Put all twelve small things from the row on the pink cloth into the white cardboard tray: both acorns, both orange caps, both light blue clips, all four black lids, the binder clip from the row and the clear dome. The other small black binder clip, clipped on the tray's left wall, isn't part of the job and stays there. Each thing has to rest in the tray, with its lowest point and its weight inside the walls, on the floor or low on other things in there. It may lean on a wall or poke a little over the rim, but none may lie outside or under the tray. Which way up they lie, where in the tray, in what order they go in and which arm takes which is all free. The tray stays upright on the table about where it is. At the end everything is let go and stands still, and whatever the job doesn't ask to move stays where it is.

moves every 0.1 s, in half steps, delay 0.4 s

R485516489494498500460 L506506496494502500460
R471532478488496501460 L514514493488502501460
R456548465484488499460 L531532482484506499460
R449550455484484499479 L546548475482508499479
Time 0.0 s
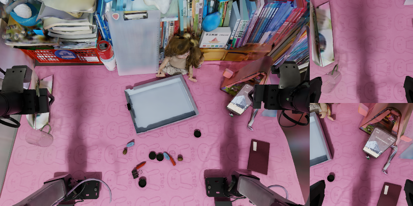C568 R588627309500588548600502498090 L410629309500589546600499502090

R449550451486482497488 L554560464480508499489
R449550451486482497500 L556558462482506501500
R447552453484482497500 L552550465486504501500
R449552455484482497500 L550550467488504501500
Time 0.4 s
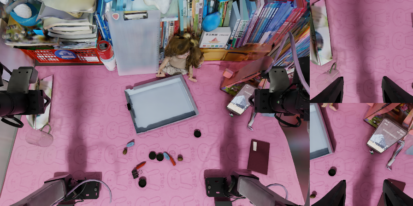C568 R584633306497591541600502503036 L413632308501591541600499498036

R449554455486482497500 L550552471488502501500
R451554455486482495500 L552552473488502503500
R451552457488482495500 L552552475488502503500
R451550461488484495500 L550552475488502503500
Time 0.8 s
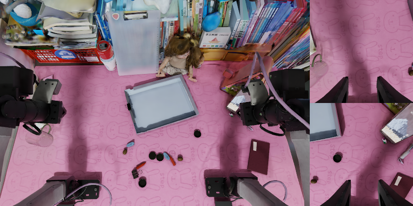C568 R574642299494595532599501516030 L424642301504596529599499490030

R451552461488484495500 L550552473488502503500
R451552461488486495500 L552554473488502503500
R451552461488486495500 L552556475486502503500
R451552461488486493500 L552558475486500503500
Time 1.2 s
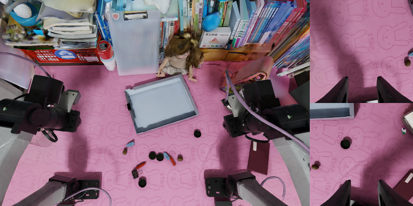C568 R564654290493598520595501530030 L435653295504598519598499482030

R450554463488486493500 L553560477484500503500
R450558463485486491500 L554560474484502505500
R451560461485486491500 L556560474484502505500
R451558461487486491500 L556560472484502505500
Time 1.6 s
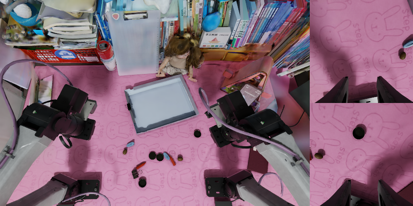C568 R557661284494599512591501541030 L443660290504599512597499476030

R449556461492486495500 L556560470490502503500
R449556461496486496500 L556560470494502500500
R452554465500486498500 L554556470498502498500
R456548471500490500500 L549548477
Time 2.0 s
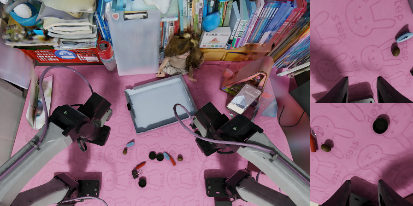C568 R548671277497600503586501552030 L452670286501600503595500470030

R463540478502492502500 L541542483500498498500
R477526487 L527528490
R481520489500498500500 L521524491
R483518489500498500500 L517520491498496500500
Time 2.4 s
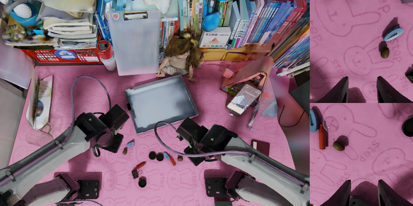C568 R539681270500600500578500562030 L462680280499600500593501463030

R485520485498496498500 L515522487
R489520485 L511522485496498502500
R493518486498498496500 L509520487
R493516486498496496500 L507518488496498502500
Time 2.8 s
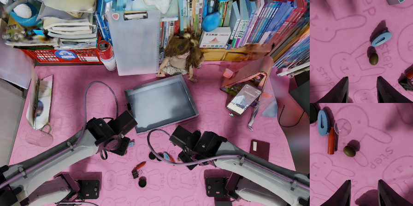C568 R535684268498600501576501565030 L466684279501600502593500463030

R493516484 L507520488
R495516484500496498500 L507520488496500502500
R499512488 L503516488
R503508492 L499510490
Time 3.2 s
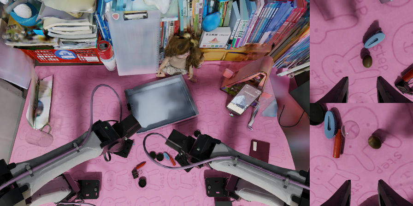C568 R533687267498600501575501567030 L469686278501600502592500462030

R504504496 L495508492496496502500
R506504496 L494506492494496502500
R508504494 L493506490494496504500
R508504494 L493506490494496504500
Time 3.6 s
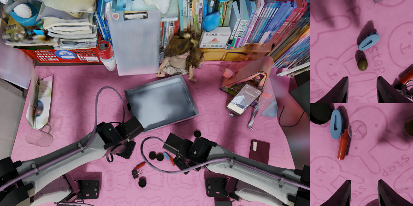C568 R531688265498600501573501568030 L470688277501600502592500461030

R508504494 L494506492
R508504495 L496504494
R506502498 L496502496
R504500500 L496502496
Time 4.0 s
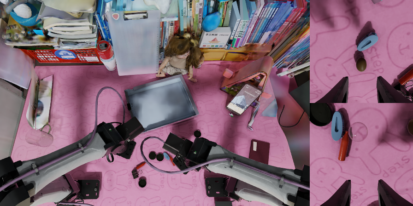C568 R531688265497600501573501568030 L471688277501600501592499462030

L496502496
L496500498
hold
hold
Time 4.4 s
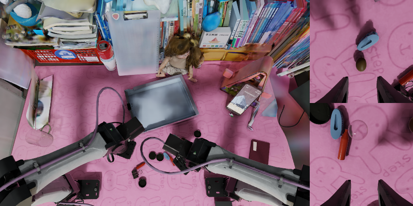C568 R531689265498600501573501568030 L471688277501600500593500463030

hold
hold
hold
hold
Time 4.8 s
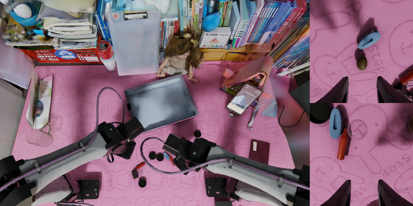C568 R532689265499600501573500568030 L470688277500600500593500463030

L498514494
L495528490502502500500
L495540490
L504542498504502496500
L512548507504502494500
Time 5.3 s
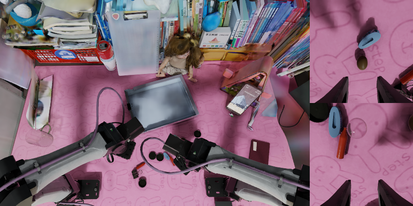C568 R532689265499600501573500568030 L470689276500600500593500463030

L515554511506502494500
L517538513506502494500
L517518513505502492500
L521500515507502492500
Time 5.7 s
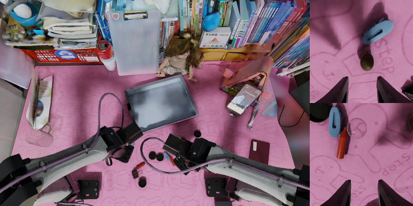C568 R532689265499600501573500568030 L467696273497600498592502462030

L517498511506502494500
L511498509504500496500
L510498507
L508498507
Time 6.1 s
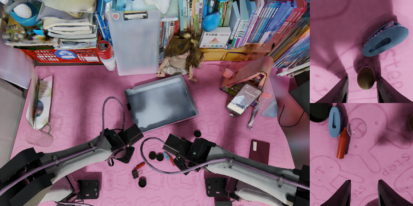C568 R532689265499600501573500568030 L468701274498600498592501462030

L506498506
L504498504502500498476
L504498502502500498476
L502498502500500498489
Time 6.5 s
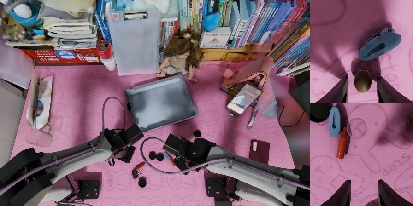C568 R532689265499600501573500568030 L469701274499600499592500461030

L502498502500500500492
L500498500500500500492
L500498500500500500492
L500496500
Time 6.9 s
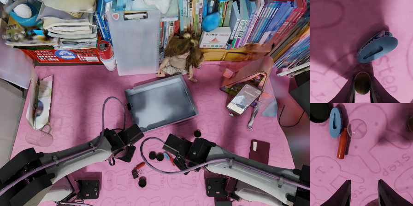C568 R532689265499600501573500568030 L469701275500600500592500461015

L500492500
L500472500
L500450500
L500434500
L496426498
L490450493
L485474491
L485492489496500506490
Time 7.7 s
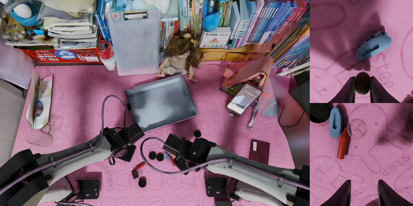C568 R532689265499600501573500568030 L470697275500600500592500461015

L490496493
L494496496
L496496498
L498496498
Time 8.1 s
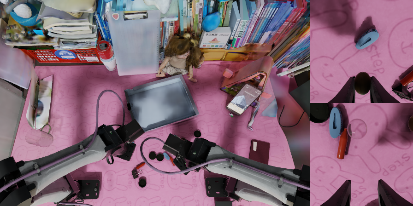C568 R532689265499600501573500568030 L470690275501600500592499461015

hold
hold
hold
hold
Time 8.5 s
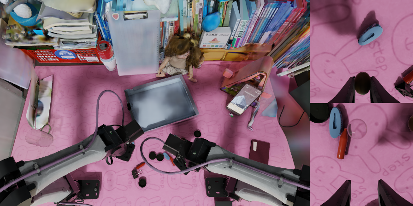C568 R532689265499600501573500568030 L469690275499600499592500461015

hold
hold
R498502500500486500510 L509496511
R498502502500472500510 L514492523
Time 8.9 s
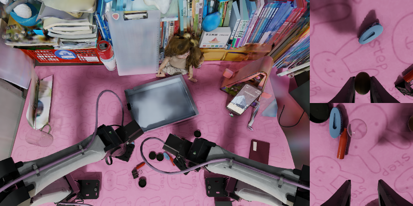C568 R532689265499600501573500568030 L469690275500600500592500461015

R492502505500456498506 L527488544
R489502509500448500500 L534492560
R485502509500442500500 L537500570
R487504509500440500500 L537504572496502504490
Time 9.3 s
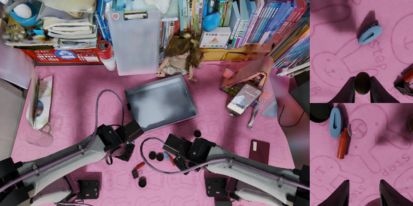C568 R532689265499600501572500570036 L470689275501600500592500461015

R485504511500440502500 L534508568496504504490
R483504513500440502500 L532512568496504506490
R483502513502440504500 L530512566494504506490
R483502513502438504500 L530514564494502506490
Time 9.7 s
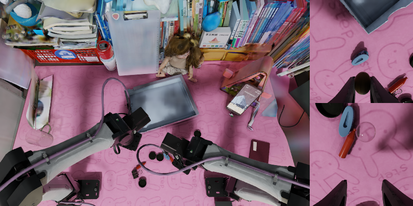C568 R530689266500600500551500586039 L479685287503600502593498462015

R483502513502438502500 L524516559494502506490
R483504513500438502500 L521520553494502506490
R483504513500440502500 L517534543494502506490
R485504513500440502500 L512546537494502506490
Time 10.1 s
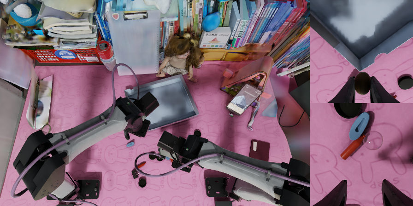C568 R528689267500600500525500597039 L486684299503600502592498462015

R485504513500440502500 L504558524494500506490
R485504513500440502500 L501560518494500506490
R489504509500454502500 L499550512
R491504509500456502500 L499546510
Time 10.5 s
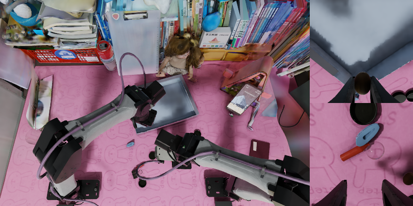C568 R525690269500600500497500600039 L491685307502600502592499461015

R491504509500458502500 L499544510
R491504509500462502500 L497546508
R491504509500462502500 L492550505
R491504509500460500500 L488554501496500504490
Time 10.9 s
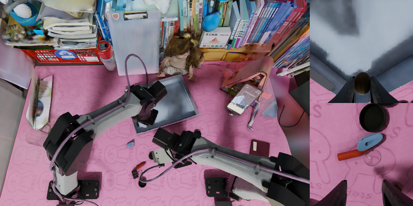C568 R524690271500600500475500597039 L491690308500600500592500461015

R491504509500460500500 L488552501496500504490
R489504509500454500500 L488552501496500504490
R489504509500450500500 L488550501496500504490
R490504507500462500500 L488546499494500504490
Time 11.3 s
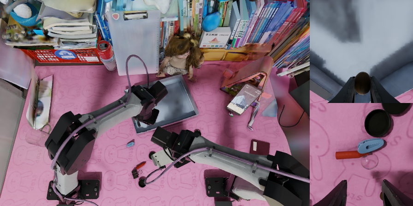C568 R522691272500600501455499589039 L493692309502600501592499461015

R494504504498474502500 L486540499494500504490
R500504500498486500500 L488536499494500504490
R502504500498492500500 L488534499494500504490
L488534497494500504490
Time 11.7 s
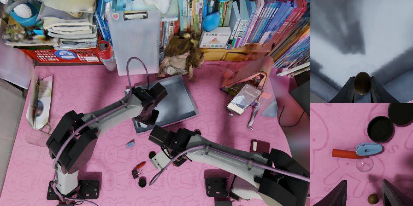C568 R521691273500600501440499580039 L493695309502600502592499461015

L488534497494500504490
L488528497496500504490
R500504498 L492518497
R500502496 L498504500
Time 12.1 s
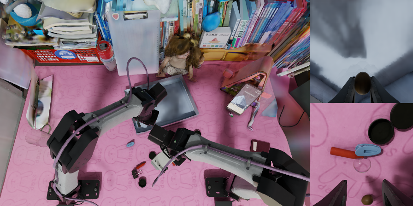C568 R520691273500600501434499575039 L493696310502600502592499461015

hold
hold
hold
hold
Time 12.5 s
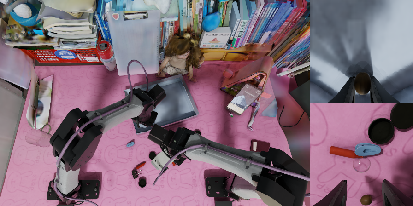C568 R520691274500600501433499574039 L491700309500600500592500461015

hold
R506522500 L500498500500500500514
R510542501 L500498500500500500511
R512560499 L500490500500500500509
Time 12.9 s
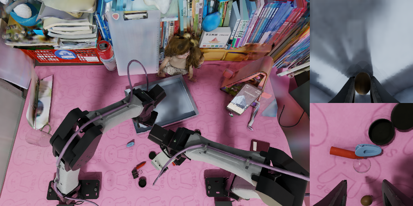C568 R520691273500600501433499574039 L491700309500600500592500461015

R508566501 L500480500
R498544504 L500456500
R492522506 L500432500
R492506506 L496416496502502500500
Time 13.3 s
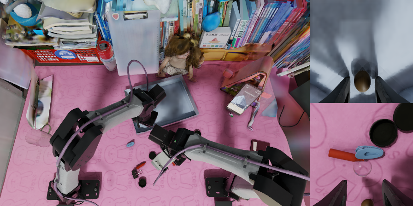C568 R522696273501600500433501575039 L491700309500600500592500461026

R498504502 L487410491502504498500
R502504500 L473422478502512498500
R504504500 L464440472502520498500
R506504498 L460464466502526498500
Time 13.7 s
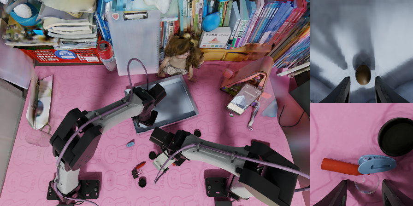C568 R521701273500600500433500575039 L491696309499600499592501461026

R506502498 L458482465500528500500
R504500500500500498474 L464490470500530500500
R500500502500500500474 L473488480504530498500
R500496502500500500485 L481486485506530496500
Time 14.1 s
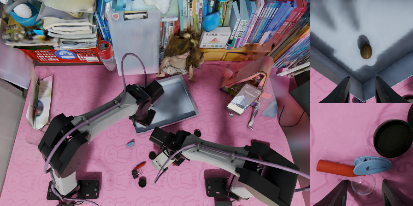C568 R521701273500600501433499574039 L487688306499600499589500454026

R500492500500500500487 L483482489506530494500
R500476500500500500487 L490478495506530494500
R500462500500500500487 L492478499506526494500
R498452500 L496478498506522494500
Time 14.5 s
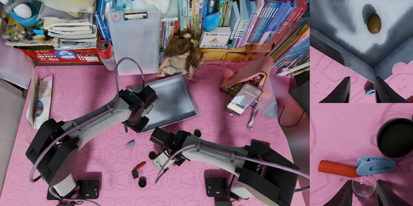C568 R521701273500600500433500574026 L481689301497600497582501443026

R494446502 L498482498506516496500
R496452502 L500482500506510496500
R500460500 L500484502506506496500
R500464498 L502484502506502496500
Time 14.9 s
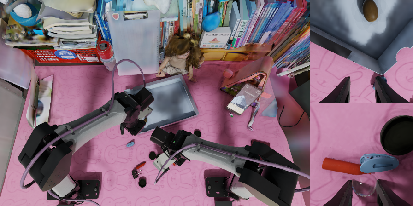C568 R522699273501600500433501574026 L478688299498600497573500432026

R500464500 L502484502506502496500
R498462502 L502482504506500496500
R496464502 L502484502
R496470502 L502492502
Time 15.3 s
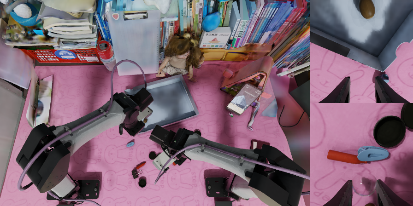C568 R522695273501600500433501574026 L478688299498600498571500429026

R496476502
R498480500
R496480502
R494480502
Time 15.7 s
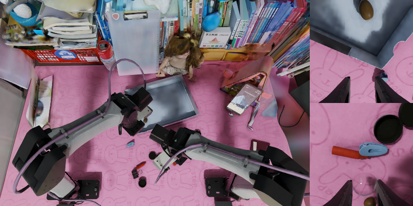C568 R522693273501600500433501574026 L479685299500600500570500429026

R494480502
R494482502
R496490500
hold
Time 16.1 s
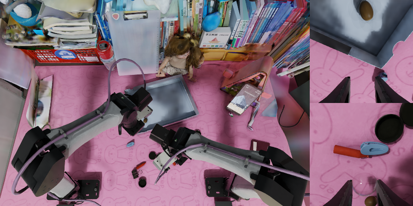C568 R522692273502600499433502574026 L479685299500600500570500429026

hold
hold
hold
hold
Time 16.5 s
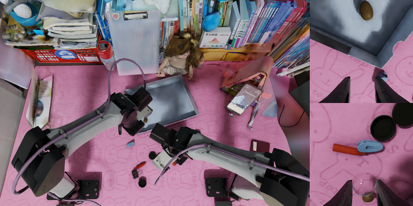C568 R521690274500600500433500574026 L479685299500600500570500429026

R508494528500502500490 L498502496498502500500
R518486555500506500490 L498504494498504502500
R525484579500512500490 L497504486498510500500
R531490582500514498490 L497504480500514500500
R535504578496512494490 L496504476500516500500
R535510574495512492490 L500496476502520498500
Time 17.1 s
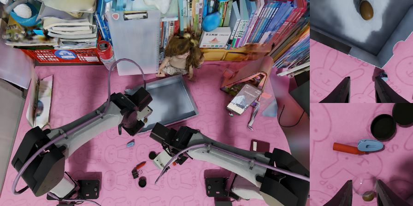C568 R522689275500600500434499575026 L478686299500600500570500429026

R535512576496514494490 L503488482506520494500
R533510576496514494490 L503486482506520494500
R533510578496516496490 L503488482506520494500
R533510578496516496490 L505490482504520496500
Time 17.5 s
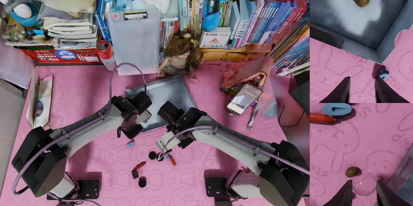C568 R526686290498600502443497582026 L477688295497600497567500426026

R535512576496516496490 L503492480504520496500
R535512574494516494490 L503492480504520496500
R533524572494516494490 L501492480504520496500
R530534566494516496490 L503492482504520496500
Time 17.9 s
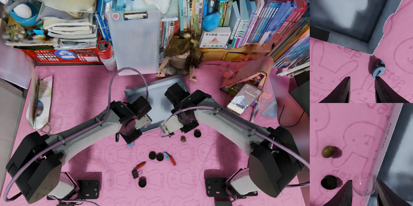C568 R531685305498600503454497589026 L476689291498600498559500419026

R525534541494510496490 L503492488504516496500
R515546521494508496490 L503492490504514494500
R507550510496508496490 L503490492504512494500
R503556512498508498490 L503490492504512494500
